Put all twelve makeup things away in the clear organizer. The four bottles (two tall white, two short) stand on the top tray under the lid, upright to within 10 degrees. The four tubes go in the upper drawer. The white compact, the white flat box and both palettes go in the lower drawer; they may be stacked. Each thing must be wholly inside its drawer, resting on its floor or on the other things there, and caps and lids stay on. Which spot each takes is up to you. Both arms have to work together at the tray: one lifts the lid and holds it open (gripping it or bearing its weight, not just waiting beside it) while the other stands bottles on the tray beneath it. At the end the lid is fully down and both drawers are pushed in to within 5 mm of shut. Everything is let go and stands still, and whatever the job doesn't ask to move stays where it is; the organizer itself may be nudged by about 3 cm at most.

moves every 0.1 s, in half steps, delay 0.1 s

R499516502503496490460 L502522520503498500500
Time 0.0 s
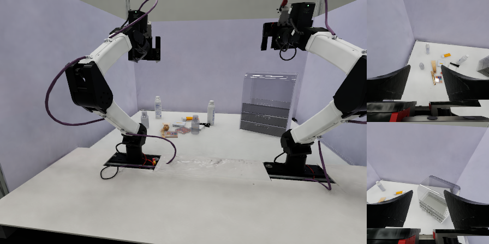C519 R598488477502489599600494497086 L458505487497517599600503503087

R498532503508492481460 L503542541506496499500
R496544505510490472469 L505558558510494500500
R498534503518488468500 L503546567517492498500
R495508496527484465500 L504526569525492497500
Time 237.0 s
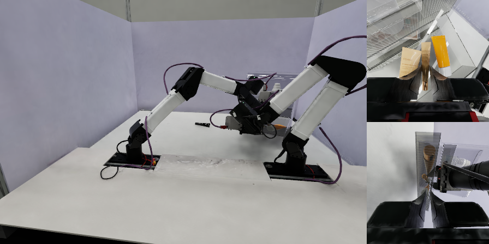C519 R588577464528527592506404527008 L604583480575562523539486409022

L499418502
L482386506500504500533
L466364514501506498533
L434400516502510501525
L405434514501514506500
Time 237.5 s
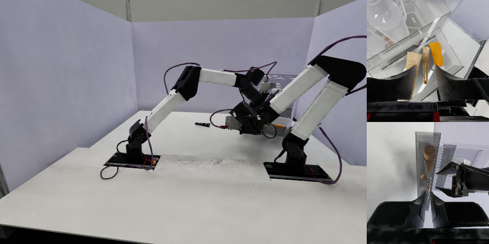C519 R588577464528527592506404527008 L601572483574564522538487409054

L392438511502518504500
L421430504504518495500
L430426501505520491500
L430436498505522491500
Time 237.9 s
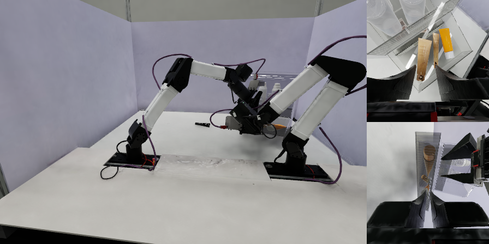C519 R588577464528527592506404527008 L588568486573566518535487407055

L417446498505524494500
L438446502506518492500
L437438506507518491500
L435438502507522491500
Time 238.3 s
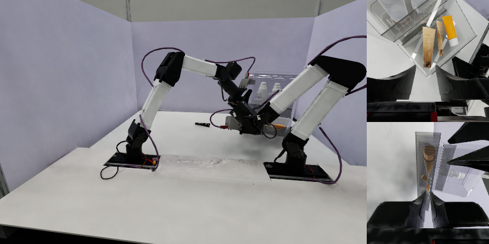C519 R588577464528527592506404527008 L575567488573567514528488405055

L417446498506524492500
L431448497505520491500
L428452501505520494500
L426456500504524495500
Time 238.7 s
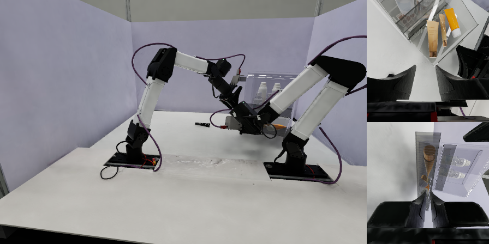C519 R588577464528527592506404527008 L565563492575566511522491403055

L413468500501526498500
L427474496501522498500
L429478503501524498500
L432484505501528498500
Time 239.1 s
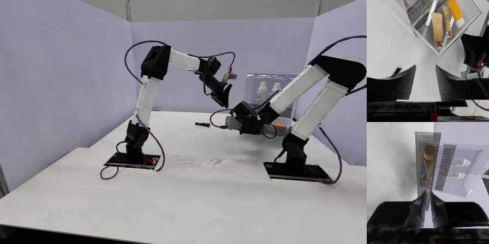C519 R588577464528527592506404527008 L554562496574566507516492402055

L426490513501530498500
L436488510501524498500
L445496518500526497500
L457504519500530497500
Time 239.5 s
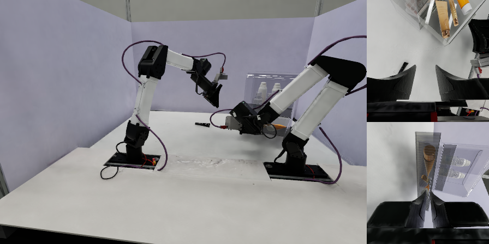C519 R588577464528527592506404527008 L544564503574567504510494401055

L457514532500532497500
L466512530500526497500
L470520532498524499500
L475520531497526498500
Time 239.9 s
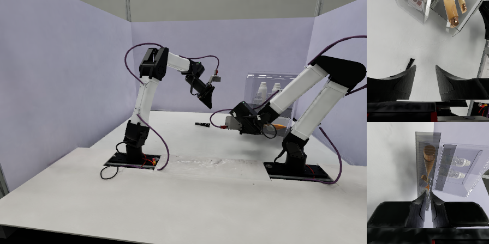C519 R588577464528527592506404527008 L537568510573569498502496400055

L479518542498530496500
L480514532497524495500
L474520530495524496500
L475520526495526496500
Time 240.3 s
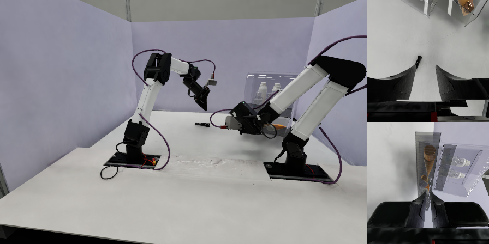C519 R588577464528527592506404527008 L533574520572569494493498400055

L478514534497526495500
L480516525495522496500
L480522509491518498500
L487516497490518497500
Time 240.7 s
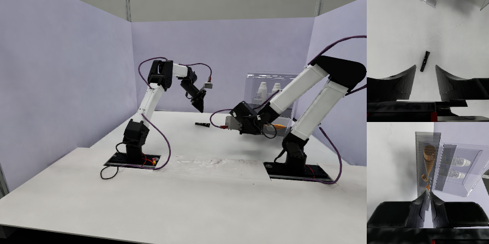C519 R588577464528527592506404527008 L529580530570571490484501401055

L495510493491516495500
L496506492491514493500
L494506488489510494500
L496500489489508494500
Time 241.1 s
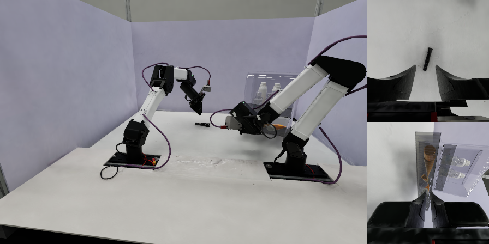C519 R588577464528527592506404527008 L528583532569571486479501402055

L499496492491508493500
L500496490491508493500
L499498489488506493500
L498498486488506493500
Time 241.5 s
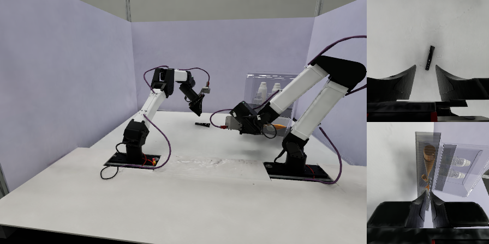C519 R588577464528527592506404527008 L528585535569571486477503403055

L501492483488504493500
L500488477488504493500
L503484477488504493500
L505482478488502493500
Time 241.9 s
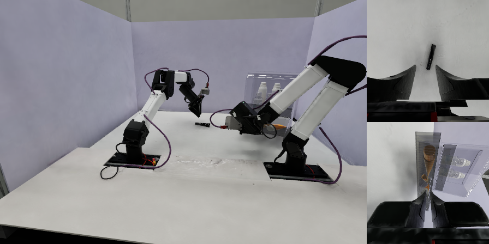C519 R588577464528527592506404527008 L527586535569571485476503403055

L505482478488502493500
L505484478488502493500
L505486478488502493500
L505484478488502493500
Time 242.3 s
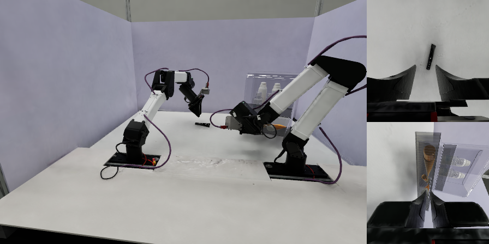C519 R588577464528527592506404527008 L527586535569571485476503403055

L505486478489502491500
L505486478489502491500
L505486478488502493500
L503486477488502493500
L503486477488502493500
L505486478488502493500
L503486477488502493500
L503486477488502493500
L505484478488502493500
L503486477488502493500
L503486477488502493500
L503486480488502493500
L505486478488502493500
L505486478488502493500
L505484478489502491500
L505484478488502493500
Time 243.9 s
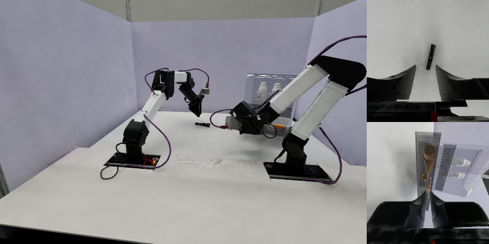C519 R588577464528527592506404527008 L527586535569571485476503403055

L505486478488502493500
L506490469486502492500
L510494465485504490500
L514504457480504489500
L521500458482504488500
L527518463487504487500
L532536466489504489500
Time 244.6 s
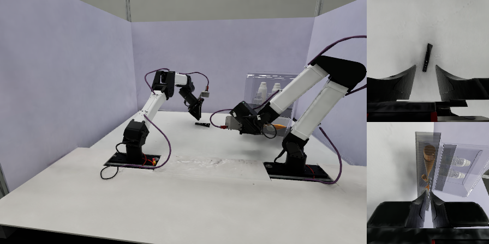C519 R588577464528527592506404527008 L527595532568570479476495403055

L530522472493502489500
L529498482497502488500
L527486485498500486500
L521490481495500491500
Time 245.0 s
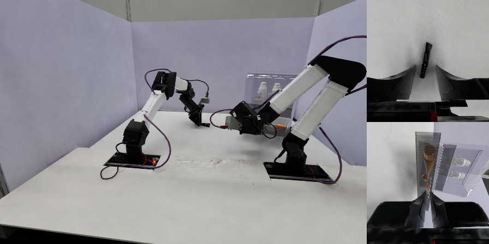C519 R588577464528527592506404527008 L529600532570568480475497403055

L516494477492500494500
L514496476491500495500
L511498473490500497500
L508498471488500499460
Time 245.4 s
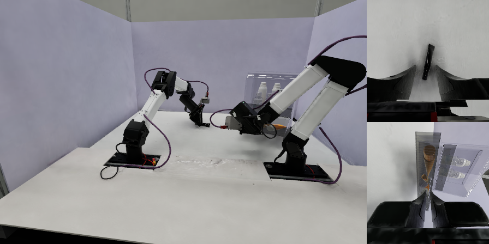C519 R588577464528527592506404527008 L530600533572567482475500403050

L506496469487500500460
L505496468486502502460
L502496468486502502483
L502496468486502502486
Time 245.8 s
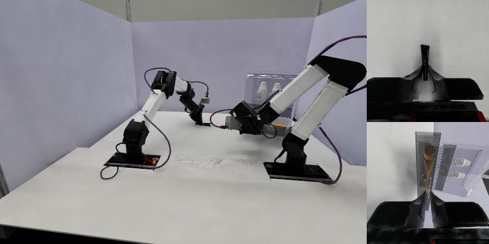C519 R588577464528527592506404527008 L530600533573566481475500403015

L504496470488500503486
L504496472488500503486
L502458478492500504490
L500420484495500506490
L515384468501494506490
L531360448504488501490
L546364409502480501490
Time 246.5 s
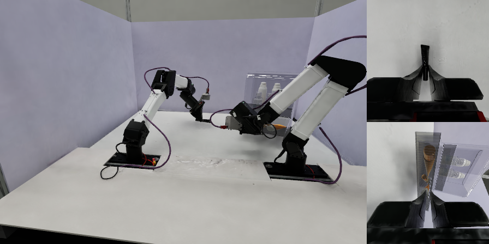C519 R588577464528527592506404527008 L530593532571569484477500403015

L545382424504484498490
L556374429511480493490
L559382432513474493490
L557394415508468496490
